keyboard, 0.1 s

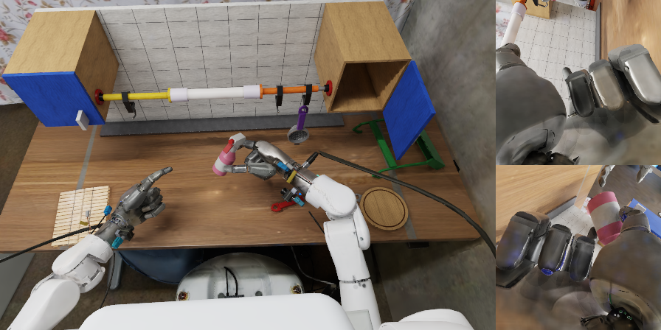R -50 671 417, -96 25 -13, 5 -31 -95, 37, tips -47 -142 241, -45 -189 241, -19 -147 138, 2 -149 134, 22 -156 126. L -214 708 402, 88 -32 34, 7 81 58, 66, tips -80 129 227, -81 208 228, -35 155 128, -17 158 123, 1 165 116. Camera 903, 0 85 52, 100 0 0

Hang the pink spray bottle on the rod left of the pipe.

R> x37 L> d12 f1 k1 e2 l3 z2
